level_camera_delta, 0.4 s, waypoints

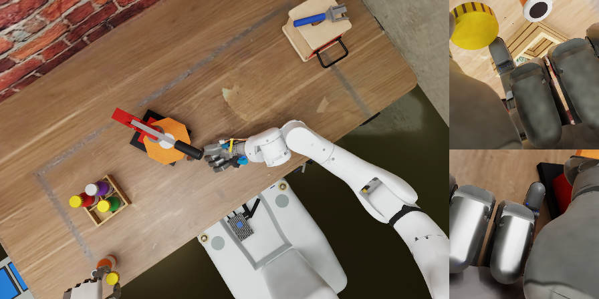R -95 920 40, -89 9 -45, -11 -99 3, 24, tips -65 -144 231, -61 -177 232, -33 -144 134, -12 -146 130, 7 -153 122. L -305 851 -300, 0 100 0, -54 0 84, 31, tips -55 144 218, -56 187 220, -24 149 122, -4 151 119, 16 156 110. Camera 979, 1 100 7, 100 -1 0

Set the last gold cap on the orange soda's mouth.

R498496500500500501503t500499500i500501500 L491492491500500500469t500500500i500500500
